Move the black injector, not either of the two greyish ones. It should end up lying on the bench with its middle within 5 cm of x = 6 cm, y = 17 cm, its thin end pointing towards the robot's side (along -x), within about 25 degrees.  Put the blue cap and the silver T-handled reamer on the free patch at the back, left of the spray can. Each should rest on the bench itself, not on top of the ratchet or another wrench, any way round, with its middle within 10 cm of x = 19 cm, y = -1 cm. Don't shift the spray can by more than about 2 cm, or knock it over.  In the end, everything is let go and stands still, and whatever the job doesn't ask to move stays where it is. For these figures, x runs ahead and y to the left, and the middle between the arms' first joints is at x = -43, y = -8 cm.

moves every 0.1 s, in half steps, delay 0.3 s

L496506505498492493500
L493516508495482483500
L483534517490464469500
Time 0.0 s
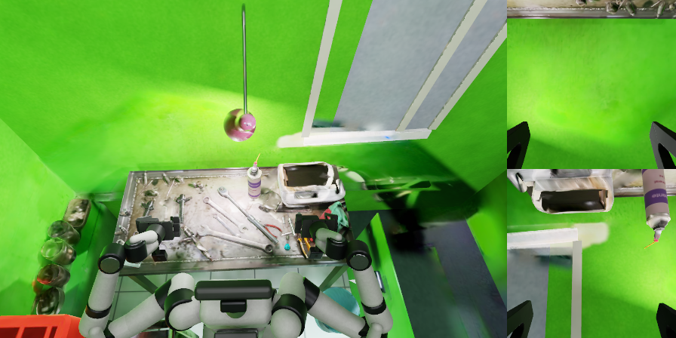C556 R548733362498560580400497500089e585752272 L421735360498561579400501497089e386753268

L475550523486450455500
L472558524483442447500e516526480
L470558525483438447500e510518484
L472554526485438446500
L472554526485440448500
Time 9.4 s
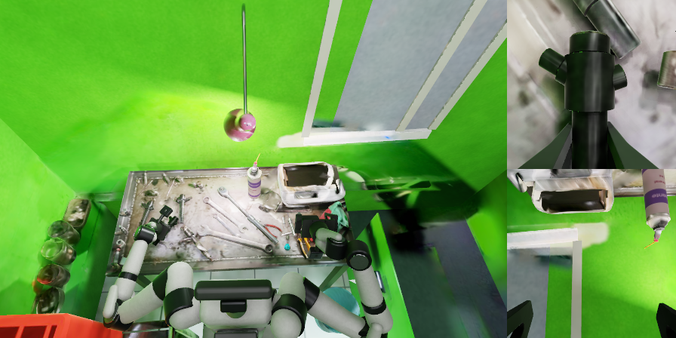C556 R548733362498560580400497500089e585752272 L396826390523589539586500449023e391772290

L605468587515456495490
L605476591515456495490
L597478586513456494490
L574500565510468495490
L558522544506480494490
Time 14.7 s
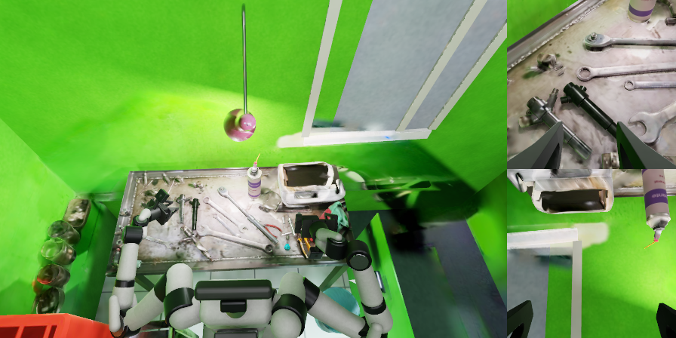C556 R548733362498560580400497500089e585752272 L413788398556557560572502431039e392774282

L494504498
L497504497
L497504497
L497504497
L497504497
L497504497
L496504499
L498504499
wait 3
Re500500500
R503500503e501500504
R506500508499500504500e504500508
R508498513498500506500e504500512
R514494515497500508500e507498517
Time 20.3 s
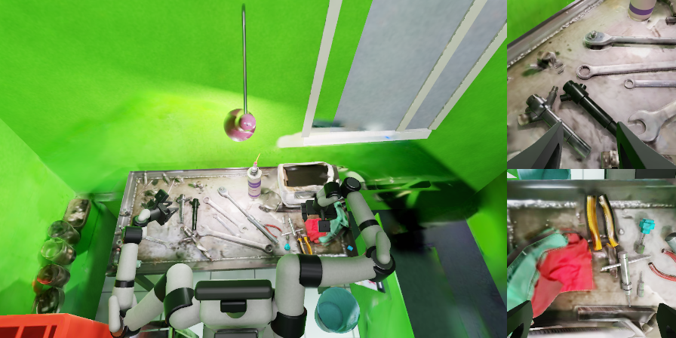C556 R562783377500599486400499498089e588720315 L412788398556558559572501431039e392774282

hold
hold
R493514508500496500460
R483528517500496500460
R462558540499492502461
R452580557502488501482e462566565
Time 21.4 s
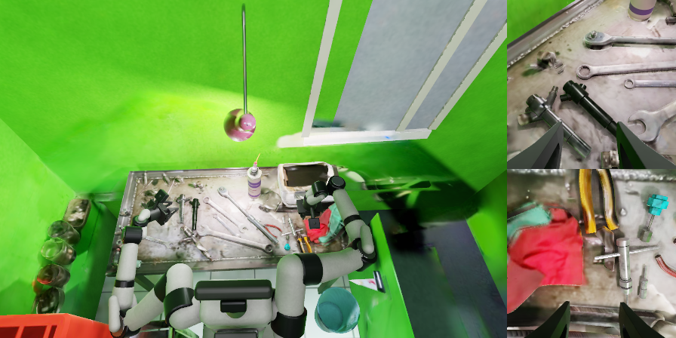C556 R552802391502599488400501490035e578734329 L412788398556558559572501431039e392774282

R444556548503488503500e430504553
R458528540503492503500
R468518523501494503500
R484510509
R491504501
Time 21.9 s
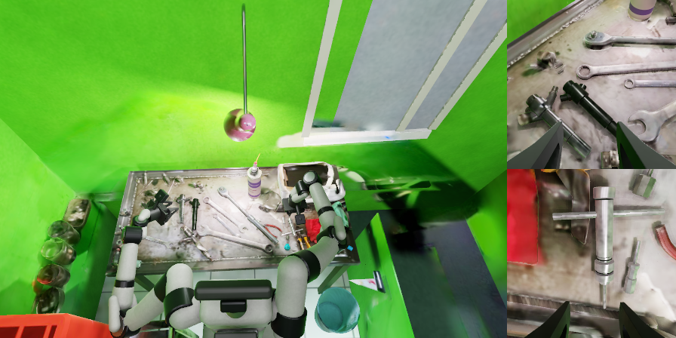C556 R542820403503599490402501481035e563744342 L412788398556558559572501431039e392774282

R496500499
R494500498
R496500501
R496500501
hold
R496500499
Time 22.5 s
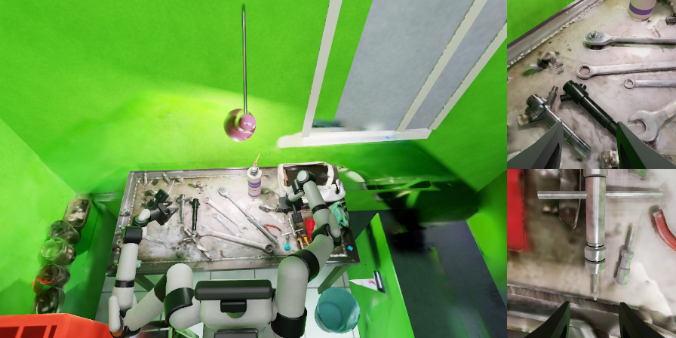C556 R541821405503600491402501480035e560744344 L412788398556558559572501431039e392774282

R496500499
R496500499
R497502497
R497502497
hold
R496500499
R501512485492500499500
R506522472485498499500
R508536473486496497500
R504540482492498499500
R498544489
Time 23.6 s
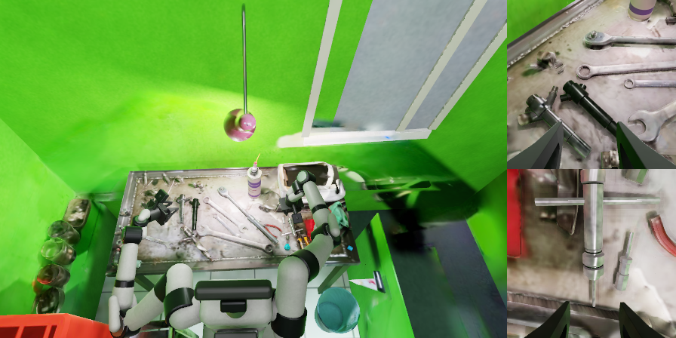C556 R542824402504599485402501480035e559745344 L412788398556558559572501431039e392774282

R493546491
R492534493e481506506
R491522497e481490510
R498506506
R498496512
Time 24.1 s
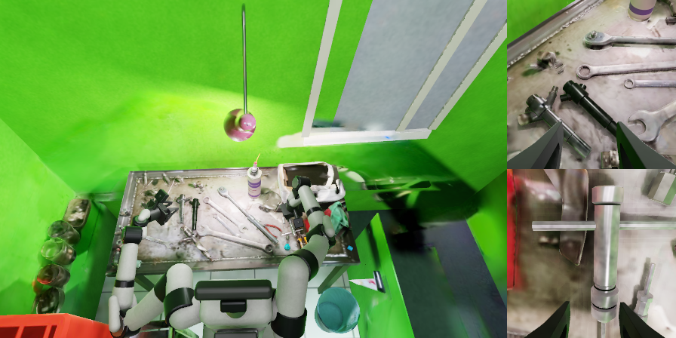C556 R543834398504598481402500478035e556747345 L412788398556558559572501431039e392774282

R497500503
R497502501
R497504501
R497504501
R497502501
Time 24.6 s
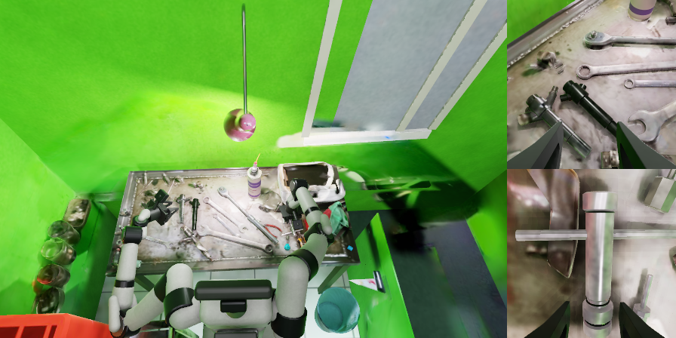C556 R542834399504598481402500478035e555747346 L412788398556558559572501431039e392774282

R497502503
R497502503
hold
hold
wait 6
R500500500500500500472
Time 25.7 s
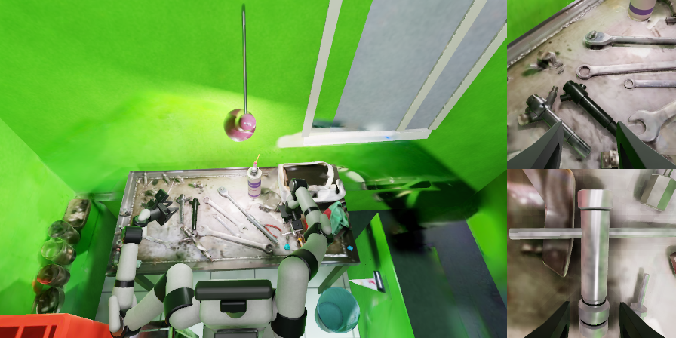C556 R542834399504598481402500478035e554747346 L412788398556558559572501431039e392774282

R500500500500500500472
R500500500500500500486
R500500500500500500489e490478509
R500500500500500500489e490478509
R503498503500500500489
hold
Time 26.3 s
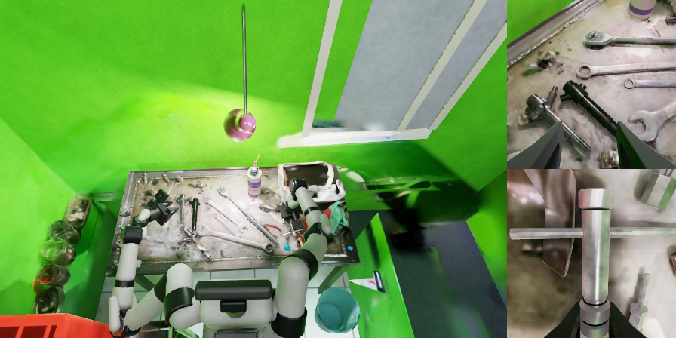C556 R542834399504598482402500478019e554746346 L412788398556558559572501431039e392774282

hold
hold
hold
R498486499
R498474499
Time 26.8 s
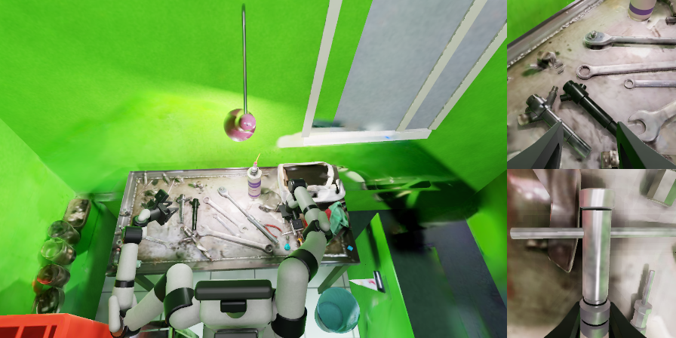C556 R542834400505598482402501478019e553742347 L412788398556558559572501431039e392774282

R501452498501504498490
R510428501501510496490e517422500
R505412504504540499490e520388490
R499402508511568500490
R485416507509584499490e545394457
R471430509508590501490e547412451
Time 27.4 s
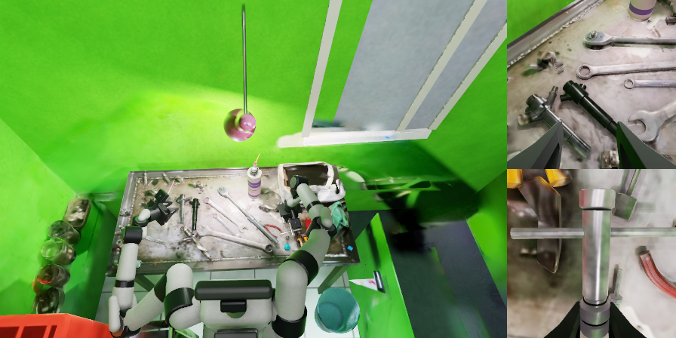C556 R538824397499598480401497488019e556733345 L412788398556558559572501431039e392774282

R444456514508586503490
R431480514506578502490
R425494513503576503490
R416494510502574505490
R419494513505574504490
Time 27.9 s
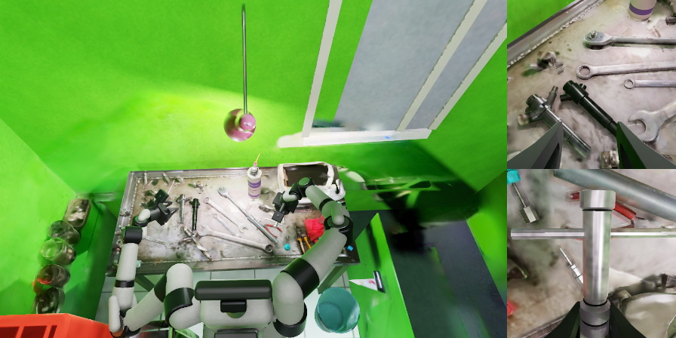C556 R526813401487599494419493558019e563715339 L412788398556558559572501431039e392774282

R412494515507572505490
R402496514504570506490
R403498516506570508490e464544536
R410500525506572508490e456562539
R417506525504572508490
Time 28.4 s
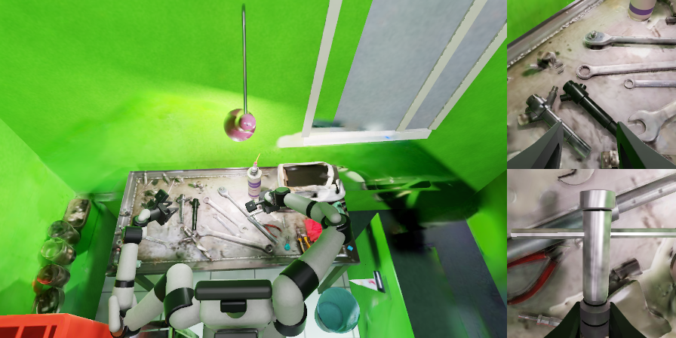C556 R506812406485598509476488596019e559716342 L412788398556558559572501431039e392774282

R427514527502572513490
R434514536503570520490
R447518542504570525490
R450522544504570525490
R451524546501568526490
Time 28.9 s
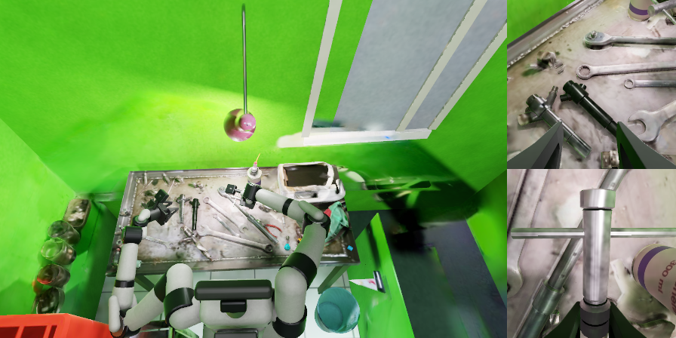C556 R487810417486595527543481588019e545734349 L412788398556558559572501431039e392774282

R448522549501568528490
R450520550503566527490
R444522544505562527490
R439536521501540522490
R452538517501524515490
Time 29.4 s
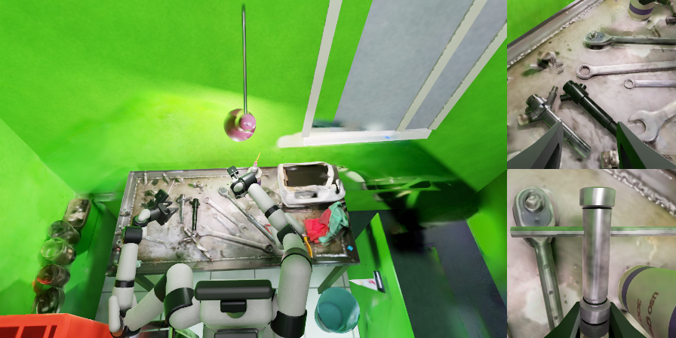C556 R482813435491590543591490540019e526758349 L412788398556558559572501431039e392774282

R476522515504510508490
R492512512
R491502507e482500496
R492494506e482502496
R488488504
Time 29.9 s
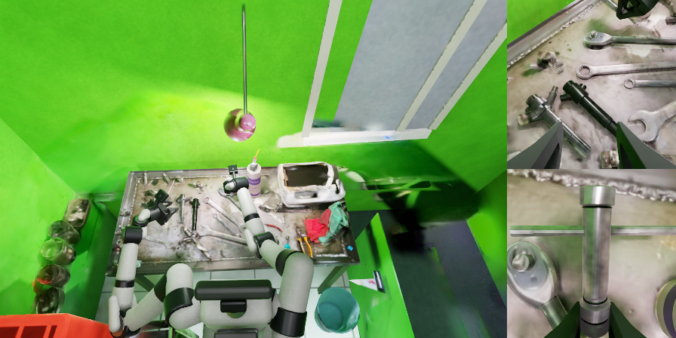C556 R475822438491589544598500519019e507765345 L412788398556558559572501431039e392774282

R488488504
R490490503
R490492503
R490492503
R490492503
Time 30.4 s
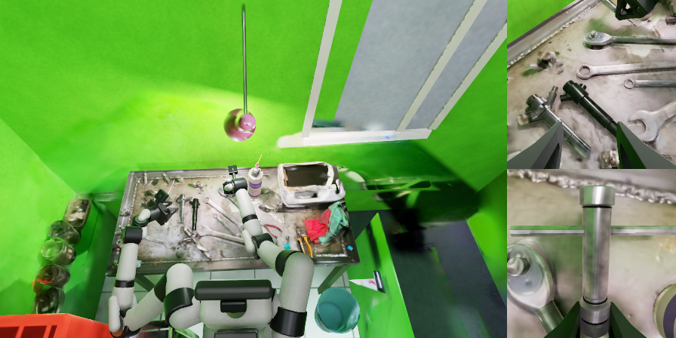C556 R475823439493589546598498519019e506765344 L412788398556558559572501431039e392774282

R490490505
R490490505
R490490503
R492490504
R492492504
R492492504
R492504504
R494518504499500504490
R498528506
R499524510
R493512512e484488503
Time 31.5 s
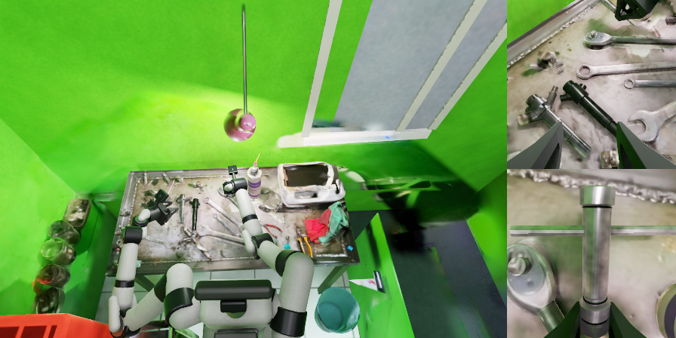C556 R474826438492589544598500519019e505765345 L412788398556558559572501431039e392774282

R493504512e483492500
R486504510
R485506507
R492504506
R494508504
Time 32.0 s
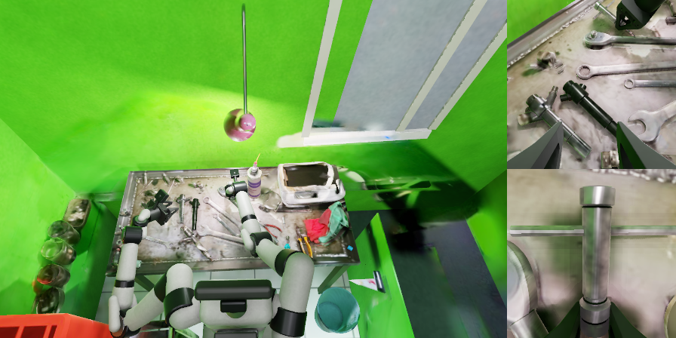C556 R475833439492590544598500519019e504762346 L412788398556558559572501431039e392774282

R495508502
R497504501
hold
R497500503
hold
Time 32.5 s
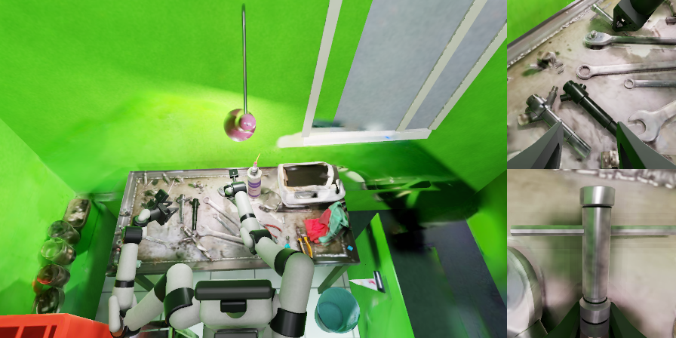C556 R475833440492589545598499519019e503760347 L412788398556558559572501431039e392774282

R497502501
hold
hold
R496504501
R497502501
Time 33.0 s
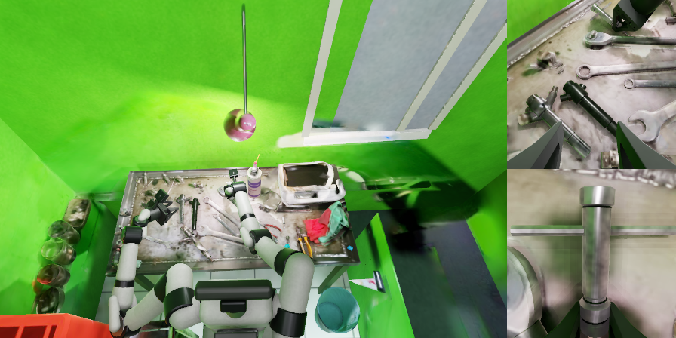C556 R475833440492589545598499519019e503760347 L412788398556558559572501431039e392774282

R497502501
hold
R497504501500498500508
R499506502
R500508500
R500510500
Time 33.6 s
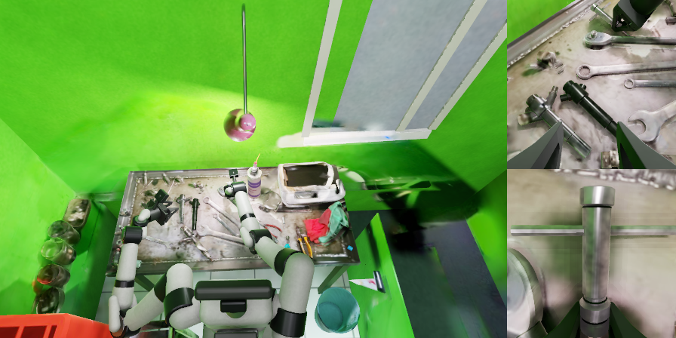C556 R475833440492589545598499519019e503759347 L412788398556558559572501431039e392774282

R497504501
hold
hold
hold
R498502499499500502514
